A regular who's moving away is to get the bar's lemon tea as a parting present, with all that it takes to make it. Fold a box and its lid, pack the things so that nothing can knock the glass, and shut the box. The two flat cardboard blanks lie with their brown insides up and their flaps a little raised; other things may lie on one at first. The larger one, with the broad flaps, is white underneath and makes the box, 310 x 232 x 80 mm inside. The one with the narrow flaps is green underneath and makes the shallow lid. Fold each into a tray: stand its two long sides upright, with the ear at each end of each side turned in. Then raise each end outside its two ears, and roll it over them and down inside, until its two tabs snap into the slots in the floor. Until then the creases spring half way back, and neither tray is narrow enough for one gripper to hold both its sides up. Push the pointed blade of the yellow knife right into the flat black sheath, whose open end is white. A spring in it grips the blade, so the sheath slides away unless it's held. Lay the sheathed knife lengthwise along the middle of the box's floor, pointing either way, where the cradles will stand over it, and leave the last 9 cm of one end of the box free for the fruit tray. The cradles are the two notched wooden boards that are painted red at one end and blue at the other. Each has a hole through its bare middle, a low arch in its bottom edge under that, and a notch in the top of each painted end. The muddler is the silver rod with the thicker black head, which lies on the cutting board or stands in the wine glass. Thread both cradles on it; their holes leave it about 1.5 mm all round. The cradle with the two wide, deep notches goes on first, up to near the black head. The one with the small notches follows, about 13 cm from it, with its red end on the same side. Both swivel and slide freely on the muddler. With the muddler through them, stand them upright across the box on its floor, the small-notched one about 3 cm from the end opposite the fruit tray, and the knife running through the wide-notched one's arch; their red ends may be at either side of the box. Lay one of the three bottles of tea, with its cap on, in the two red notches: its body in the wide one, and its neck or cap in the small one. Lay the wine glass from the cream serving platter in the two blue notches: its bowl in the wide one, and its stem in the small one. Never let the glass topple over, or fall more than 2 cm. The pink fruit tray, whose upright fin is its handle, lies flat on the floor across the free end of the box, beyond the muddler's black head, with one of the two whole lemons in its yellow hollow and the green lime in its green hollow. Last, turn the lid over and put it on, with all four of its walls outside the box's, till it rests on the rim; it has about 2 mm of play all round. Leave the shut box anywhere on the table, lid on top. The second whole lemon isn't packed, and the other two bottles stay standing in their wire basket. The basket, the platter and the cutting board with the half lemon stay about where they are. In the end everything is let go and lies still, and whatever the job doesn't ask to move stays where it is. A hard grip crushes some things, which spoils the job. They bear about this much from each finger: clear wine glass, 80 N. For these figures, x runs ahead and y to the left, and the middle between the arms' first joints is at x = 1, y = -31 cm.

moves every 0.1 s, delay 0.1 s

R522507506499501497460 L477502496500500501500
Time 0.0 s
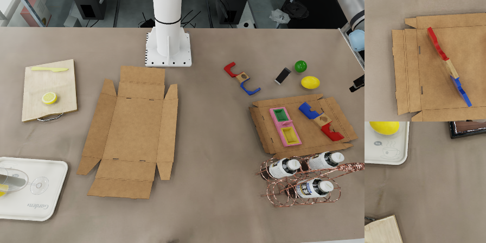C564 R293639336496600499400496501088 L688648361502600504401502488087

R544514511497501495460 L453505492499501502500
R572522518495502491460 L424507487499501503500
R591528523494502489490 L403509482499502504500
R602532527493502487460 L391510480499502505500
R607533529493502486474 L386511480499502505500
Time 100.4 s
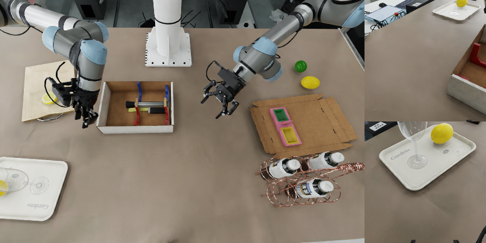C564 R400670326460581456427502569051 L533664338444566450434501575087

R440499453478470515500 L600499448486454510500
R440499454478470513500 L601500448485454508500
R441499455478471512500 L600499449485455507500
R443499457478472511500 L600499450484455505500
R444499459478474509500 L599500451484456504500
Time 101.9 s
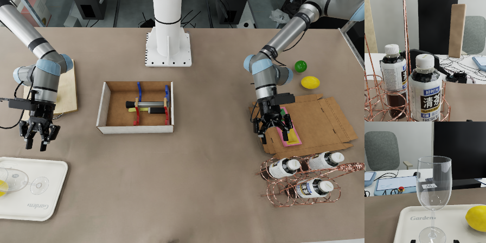C564 R367670299487541410401500514051 L594662305515534407401500484087

R497499499 L503501499
R498500500 L503501499
L503501499
L502501499
hold
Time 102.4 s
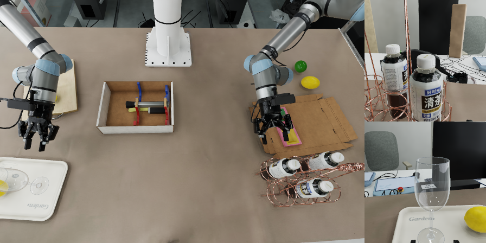C564 R366670299487541410401500514051 L595662304515534407401500484087

hold
hold
hold
hold
R508495504502502499520 L499499501
R515490508504505498520
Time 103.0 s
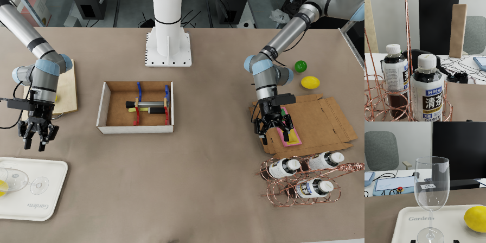C564 R366670299487541410401500514051 L595663304516534407401500483087

R521490511506507498520
R524493513507508497519
R525496513508508498505
R525498513508508497500
R527499514508508497500
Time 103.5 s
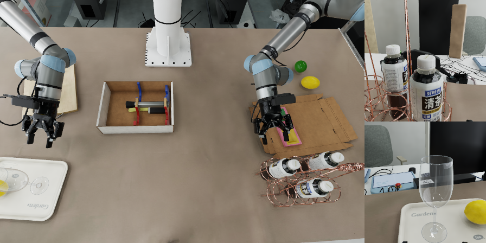C564 R372668302481547414402501522070 L595662304515534407401500484087

R527499514508509497500
R535500519510512496500
R543500523513514495500
R563501534519521493500
R579501544524527490500
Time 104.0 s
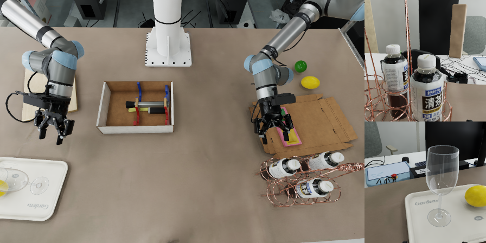C564 R381669307474556421405501532070 L595662304515534407401500484087

R592501552527531487500
R598500557528534484500
R600499559528535482500
R601498559526535480500
R601498558525535478500
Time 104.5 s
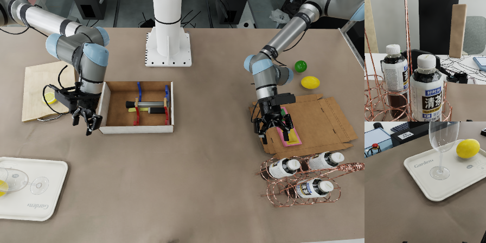C564 R407670321464579450420501560070 L595662304515534407401500484087

R600499556523534477500
R600499555521534475500
R601499554519534474500
R601499553517534472500
R601499553515534471500
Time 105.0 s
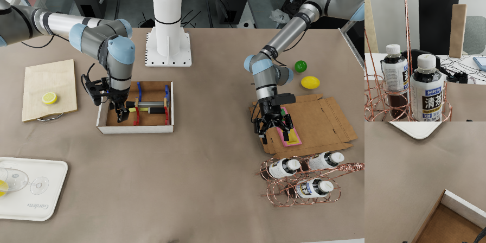C564 R437670338474595482447501585070 L595662304515534407401500484087

R601500552513533470500 L500501496
R600500552511533470500 L501502493
R593501548508530472500 L503507480
R586501544507528474500 L506511468
R571506536505522479500 L509515455
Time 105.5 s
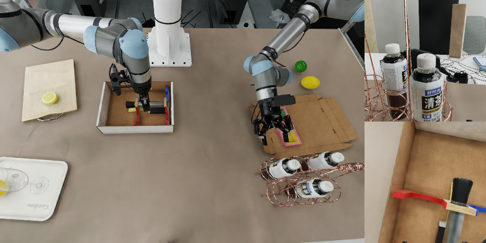C564 R467671353501600499479502598070 L595663303515534407401500484087

R558511529504518482500 L510518446
R543525520503512488500 L510518446
R532538513502508492500 L510518447
R520543507501503496500 L508514456
R511543502500501499500 L507511464
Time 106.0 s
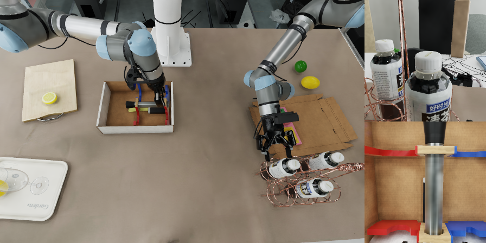C564 R483676361518598501497500600070 L598669288515534407401500484087

R506531500 L505506477
R503520499 L503503487
R502511499 L502501494
R501505499 L501500497
R501502500
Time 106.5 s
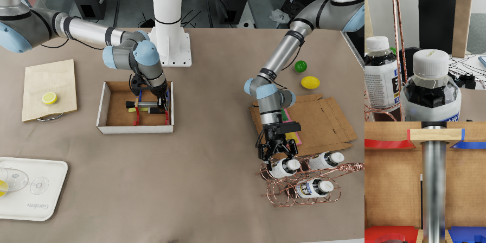C564 R485685362518598501498500600070 L599671282515534407401500484087

hold
hold
hold
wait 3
R500499500500499500460
R500499500500499500460
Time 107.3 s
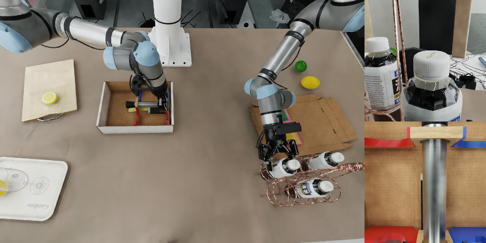C564 R485685362518598501497500600070 L599671281515534407401500484087

R500499500500500500460
hold
R500499499500500501460
R500498499500500502460
R499497499500500506460
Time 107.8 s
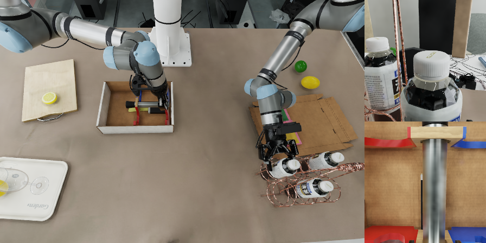C564 R485685362518598501497500600055 L599671281515534407401500484087

R497495499499500510490
R496497499499499513490
R496499500499499514490
R496501501499499513490
R496503500499499513490
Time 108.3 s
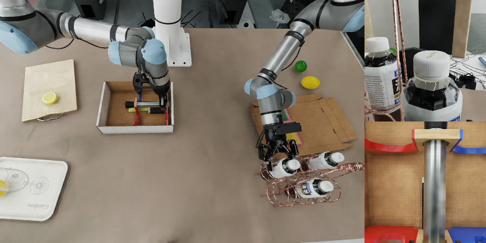C564 R485684361507600500496500600055 L599671281515534407401500484087

R497504500500500509490
R498504500500500505490
R499504500
R499503500
R499503500
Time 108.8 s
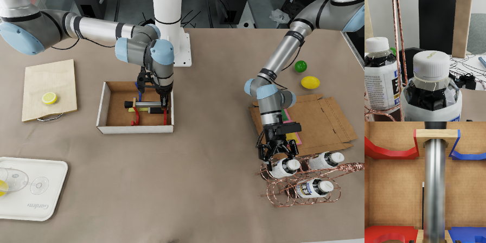C564 R484684361500600500496500600055 L599671281515534407401500484087

R499502500
R499502500
R499502500
R499502501
hold
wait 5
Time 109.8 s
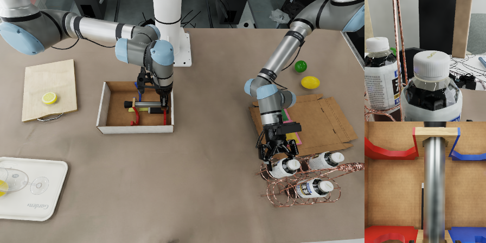C564 R484685362500600500496500600055 L599671281515534407401500483087

hold
R496499499
R491499499
R491499499
R491499499
R494499498
R496499498
R498499498
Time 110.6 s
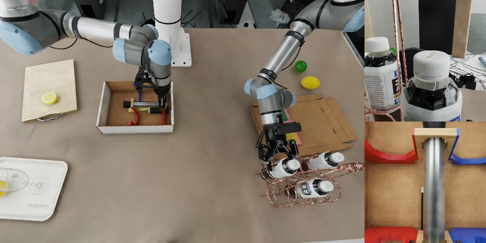C564 R482685362500600500496500600055 L599671281515534407401500483087

R499499498
hold
hold
hold
hold
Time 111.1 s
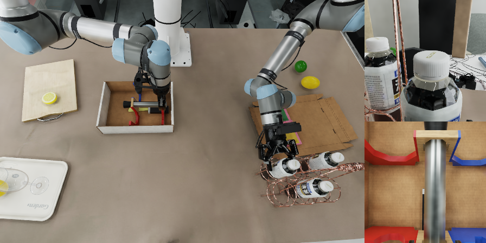C564 R481685361500600500496500600055 L599671281515534407401500483087

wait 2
R504499501
R508499501
R510499501
R511500501
R508501501
R506501502
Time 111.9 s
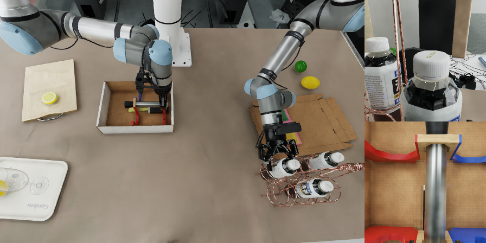C564 R483684361500600500496500600055 L599671281515534407401500483087

R504501501
R502501501
R502501501
R501502501
R501502502
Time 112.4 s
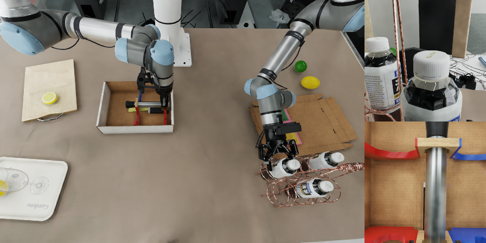C564 R484685361500600500496500600055 L599671281515534407401500483087

R501501501
hold
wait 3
R500501500500500500516 L500500500500500500460
R500502500500500500516 L500500500500500499460
R499497500500500500516 L500500500500500499460
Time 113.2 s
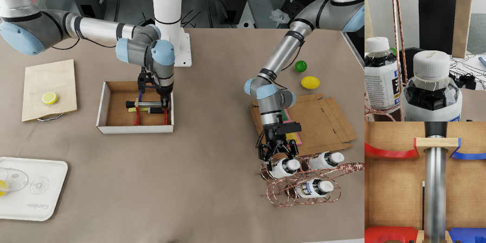C564 R484685361500600500496500600055 L599671281515534407401500483087

R499493500500500500516
R495474498499498502512 L500495500500500500460
R491457496499497503500 L500491500500500500460
R473445486498491507500 L500471500500500500460
R457439477497486512500 L500451499500500500460
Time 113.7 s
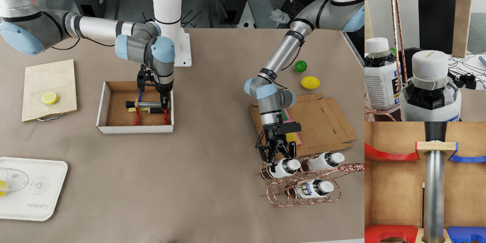C564 R483680361498600500495500600071 L599670281516534407401501484063

R433456465496478518500 L501424499
R415475456495473523500 L500404499
R404489450493469525500 L492399503501497501490
R397499447492467527500 L485400507502495502490
R396501446490467526500 L461422518507488503490
